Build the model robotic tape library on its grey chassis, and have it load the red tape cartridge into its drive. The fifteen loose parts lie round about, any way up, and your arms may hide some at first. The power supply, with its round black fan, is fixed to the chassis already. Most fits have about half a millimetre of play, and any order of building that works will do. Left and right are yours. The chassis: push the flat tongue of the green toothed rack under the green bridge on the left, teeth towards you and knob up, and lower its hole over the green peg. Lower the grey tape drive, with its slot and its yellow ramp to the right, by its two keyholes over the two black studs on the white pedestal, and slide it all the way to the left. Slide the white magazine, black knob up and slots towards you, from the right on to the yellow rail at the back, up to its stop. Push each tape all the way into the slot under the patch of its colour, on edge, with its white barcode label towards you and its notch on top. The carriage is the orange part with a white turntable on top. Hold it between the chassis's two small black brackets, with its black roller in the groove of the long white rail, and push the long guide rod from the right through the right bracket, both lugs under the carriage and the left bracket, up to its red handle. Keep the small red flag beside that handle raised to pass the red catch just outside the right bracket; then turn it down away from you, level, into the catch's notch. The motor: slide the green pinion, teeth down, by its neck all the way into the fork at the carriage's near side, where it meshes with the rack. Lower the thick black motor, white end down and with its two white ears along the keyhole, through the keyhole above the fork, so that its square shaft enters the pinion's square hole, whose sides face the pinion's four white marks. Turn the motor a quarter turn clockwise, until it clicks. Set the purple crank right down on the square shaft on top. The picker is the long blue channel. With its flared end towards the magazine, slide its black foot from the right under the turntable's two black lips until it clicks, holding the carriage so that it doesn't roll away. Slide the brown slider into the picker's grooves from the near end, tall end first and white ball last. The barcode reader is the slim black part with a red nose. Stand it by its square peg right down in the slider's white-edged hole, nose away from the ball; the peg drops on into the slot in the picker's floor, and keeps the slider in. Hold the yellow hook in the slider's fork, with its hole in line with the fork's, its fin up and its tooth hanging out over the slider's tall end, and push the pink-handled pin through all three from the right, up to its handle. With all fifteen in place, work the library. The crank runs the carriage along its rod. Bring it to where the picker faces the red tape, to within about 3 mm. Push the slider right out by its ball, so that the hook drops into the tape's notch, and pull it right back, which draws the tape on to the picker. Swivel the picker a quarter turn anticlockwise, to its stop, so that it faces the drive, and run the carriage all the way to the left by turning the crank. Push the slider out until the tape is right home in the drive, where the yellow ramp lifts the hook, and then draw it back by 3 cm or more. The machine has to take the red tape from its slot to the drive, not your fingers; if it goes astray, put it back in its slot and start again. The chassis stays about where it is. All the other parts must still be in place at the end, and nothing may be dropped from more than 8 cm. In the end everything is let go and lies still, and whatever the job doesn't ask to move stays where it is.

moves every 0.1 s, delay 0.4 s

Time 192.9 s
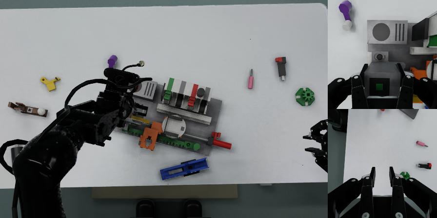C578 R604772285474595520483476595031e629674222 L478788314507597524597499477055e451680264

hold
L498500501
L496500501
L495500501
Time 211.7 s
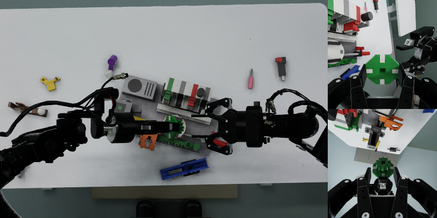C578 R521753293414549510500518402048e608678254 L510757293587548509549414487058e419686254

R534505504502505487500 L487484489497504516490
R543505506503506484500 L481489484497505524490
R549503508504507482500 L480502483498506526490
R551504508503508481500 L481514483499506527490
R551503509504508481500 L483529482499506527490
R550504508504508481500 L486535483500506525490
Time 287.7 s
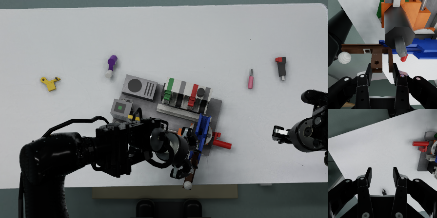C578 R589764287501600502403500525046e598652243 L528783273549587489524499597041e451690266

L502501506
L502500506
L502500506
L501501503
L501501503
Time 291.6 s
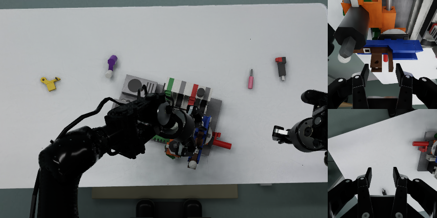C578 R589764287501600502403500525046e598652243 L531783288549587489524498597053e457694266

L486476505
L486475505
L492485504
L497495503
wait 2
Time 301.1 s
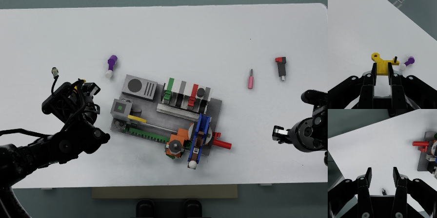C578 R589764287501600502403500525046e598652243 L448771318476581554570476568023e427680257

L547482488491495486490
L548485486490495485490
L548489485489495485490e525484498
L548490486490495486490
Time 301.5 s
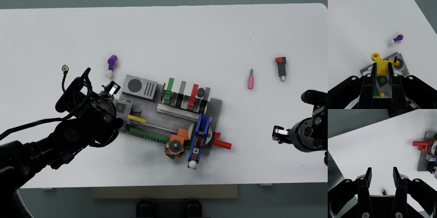C578 R589764287501600502403500525046e598652243 L467762311491592539557473577023e435669256

L549493486490496486490
L550497483488496485490e526495501
L548501484488496486490e526499503
L548503485489496487490
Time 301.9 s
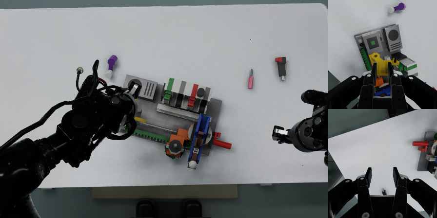C578 R589764287501600502403500525046e598652243 L487757305509597524544475586023e444664255

L547507483489496487490
L545510482489497488490
L540513484490497489490
L534515486491497490490
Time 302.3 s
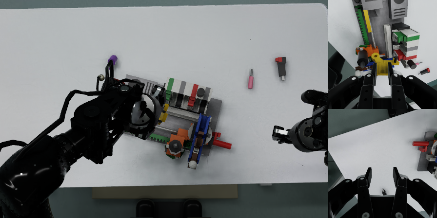C578 R589764287501600502403500525046e598652243 L507757298530595508532482593023e452664257

L525519490493498493490
L518522492495498495490e501526510
L510520495497499497490e498522508
L503518496
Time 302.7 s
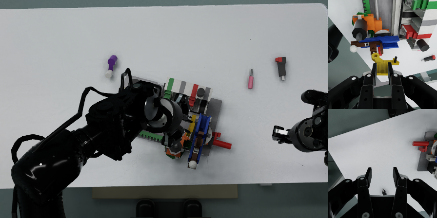C578 R589764287501600502403500525046e598652243 L523761292545589497525491596023e456671260

L501510499
L501504498
hold
hold
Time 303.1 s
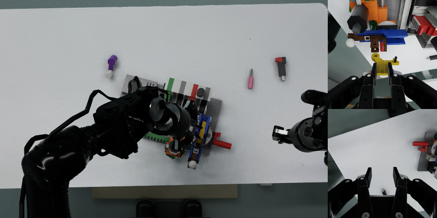C578 R589764287501600502403500525046e598652243 L528769290549587494523494597023e457678263

hold
L500503499
L500505498
L500507498501500500490
L500507497
L499504497
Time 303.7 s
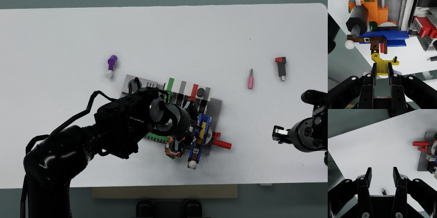C578 R589764287501600502403500525046e598652243 L528770290549587493523494597023e457680264

L499502498
L500501499
hold
hold
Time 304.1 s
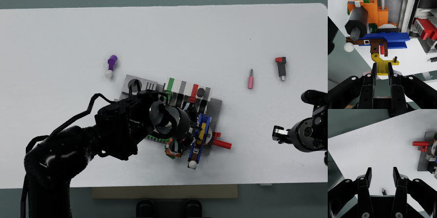C578 R589764287501600502403500525046e598652243 L528772290549587494523493597023e457681264

hold
L500503500
L500506500
L500506500
L500506500
L500507501
L501506500
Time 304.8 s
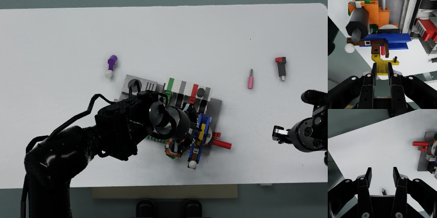C578 R589764287501600502403500525046e598652243 L527773289549587494523493597023e457681264

L501503500
Le497504501
Le496503501
hold
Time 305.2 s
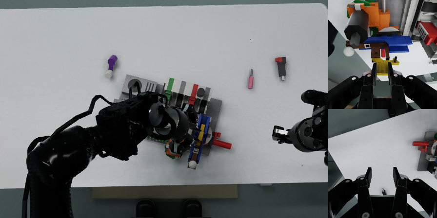C578 R589764287501600502403500525046e598652243 L527775289549587494523493597023e457683265

hold
hold
hold
R497506509503500500488
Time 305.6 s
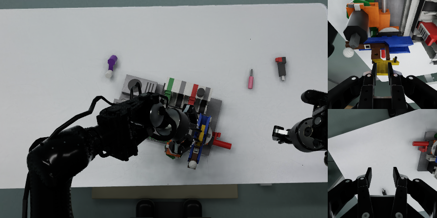C578 R589764287501600502403500525046e598652243 L528776289549587494524493597023e457684265

R494513517506499499488
R490523528509497498493
R487530537512497497500
R486535541513496497500
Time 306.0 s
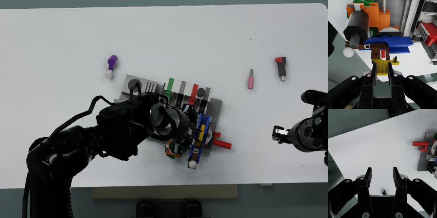C578 R588765288501600504403500526042e597654245 L528776289549587494524493597023e456684265

R485537541513496497500
R485537540513496496500
R484537539512496496500
R485533534511496497500
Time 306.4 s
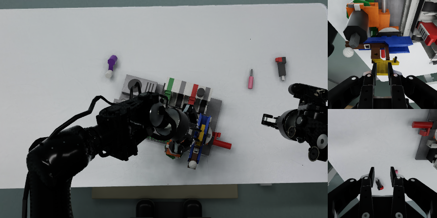C578 R583774305504597522402499521035e593661253 L528776289549587494524493597023e456684265

R487530530510496498500
R490526523507497498500
R493524519505498498500
R496520513
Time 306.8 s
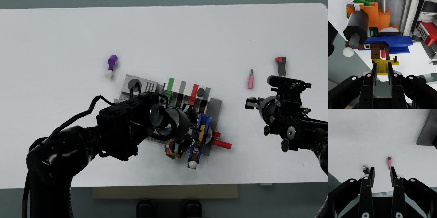C578 R578787323507591542401500517035e585674263 L528776289549587494524493597023e456684265

R499518508
R500510503
R499504500
hold
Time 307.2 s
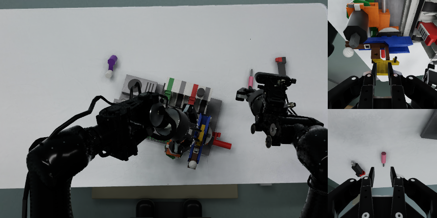C578 R575795332508586549401502514035e581685267 L528776289549587494524493597023e456684265

hold
hold
hold
hold
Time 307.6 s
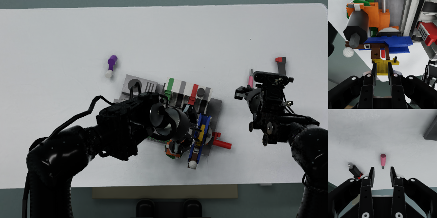C578 R575798332508587549401502514035e580690268 L528776289549587494524493597023e456684265

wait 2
R501511506
R501519510
R501518507
R500515506
R501513507
R501512505
R500510504
R500508503
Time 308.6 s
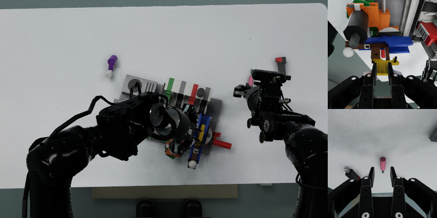C578 R575804336508587549401502514035e579696269 L528776289549587494524493597023e456684265

R500507503e505511499
R500507503e506511498
R504507503
R504506503
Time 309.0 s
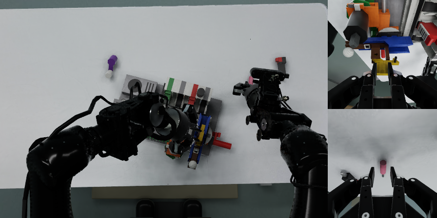C578 R576808338508587549401502514035e578701269 L528776289549587494524493597023e456684265

R501503501500500500466
R499501500500500500466
R500500500500500500479
R500500500500500500488
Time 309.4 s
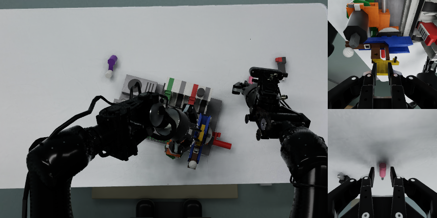C578 R576811340508587549401502514035e579705268 L528776289549587494524493597023e456684265

R500500500500500500488
R500500500500500500488
hold
hold
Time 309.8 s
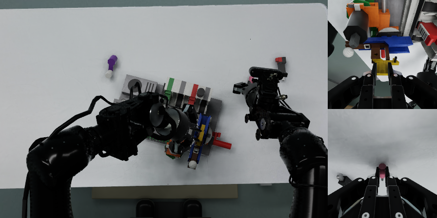C578 R576811340508587549401502514013e579704268 L528776289549587494524493597023e456684265

hold
hold
R500490500
R500479500
R502467503
R502463503
R501476503
R501490503
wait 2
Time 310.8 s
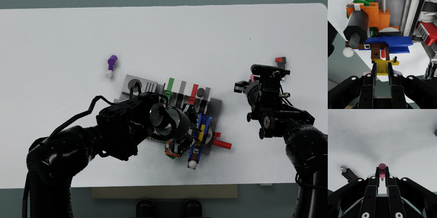C578 R576801339508587549401502513013e581697269 L528776289549587494524493597023e456684265

hold
R498497493500496500490
R495496486500491500490
R491493477500483500490
R489491471500478500490
R488490466500476500490
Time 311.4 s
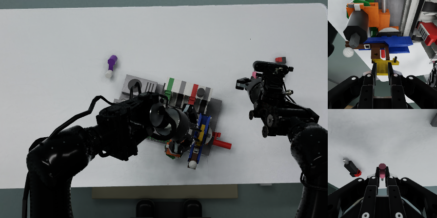C578 R575798339507587549401502511013e582692268 L528776289549587494524493597024e456684265

R487489464500474500490
R487489463500474501490
R487489465500475501490
R487489464500475500490
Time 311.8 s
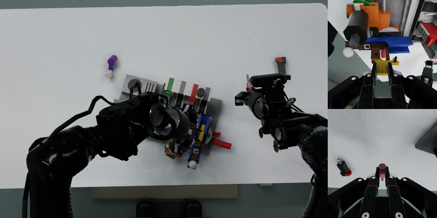C578 R569796327492587549402502480013e585684267 L528776289549587494524493597024e456684265

R486489464500474500490
R486489464500475500490
R486489465500475500490
R486490465500475500490e501488495
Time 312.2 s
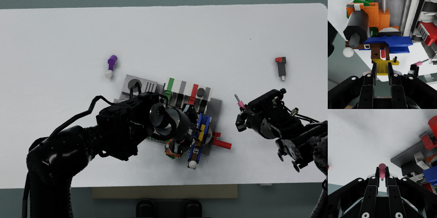C578 R562792312473587542417502444013e587677264 L528776289549587494524493597024e456684265

R487491466500475500490e501490495
R489491470500479501490
R490492473500481500490
R487494480500485500490
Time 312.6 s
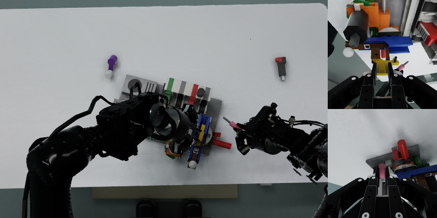C578 R555788296460587529445502417013e586672262 L528776289549587494524493597024e456684265

R485495487500489500490e498496498
R484497495500494500490e500498499
R484499502
R491500503
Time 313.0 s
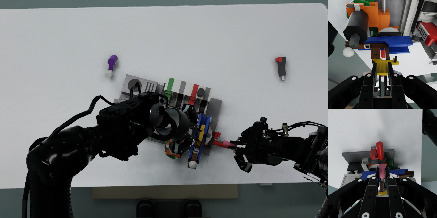C578 R550785284453587517469502405013e585669261 L528776289549587494524493597024e456684265

R497500502
hold
hold
hold
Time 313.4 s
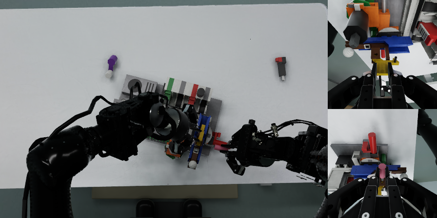C578 R544784283452587514474502403013e584668261 L528776289549587494524493597024e456684265

R497500501
R494500501
R495500500
R496500501
R494500502
R495500502
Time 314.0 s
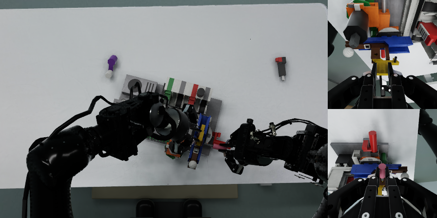C578 R543784284452587514474502403013e583668261 L528776289549587494524493597024e456684265

R498500501
hold
hold
hold
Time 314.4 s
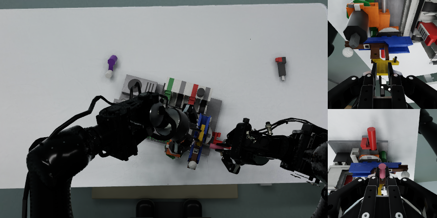C578 R541784284452587514474502403013e582668262 L528776289549587494523493597024e456684265

R497500501
R494500502
R495500502
R498500501
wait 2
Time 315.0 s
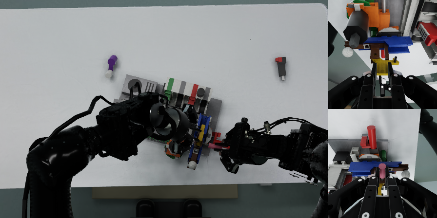C578 R540784284452587514474502403013e581668262 L528776289549587494523493597024e456684265

hold
R497500501
R495500501
R494500501
R494500501
R494500501
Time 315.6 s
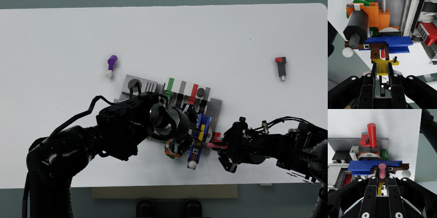C578 R539784285452587514474502403013e581668262 L528776290549587494523493597024e456684265

R494500502
R496500501
R498500500
hold
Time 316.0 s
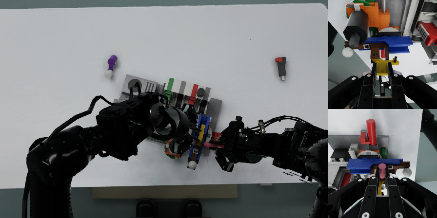C578 R537784285452587514474502403013e579668262 L528776290549587494523493597024e456684265

hold
R499500500500500500516 L500500500500500500515
R499500500500500500516 L500500500500500500515
R500500500500500500512 L500500500500500500512
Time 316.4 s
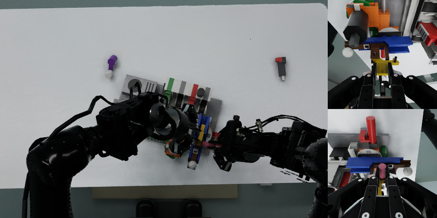C578 R536784285452587514474502403013e579668262 L528776290549587494523493597024e456684265

hold
hold
hold
hold
R506490499 L494490501
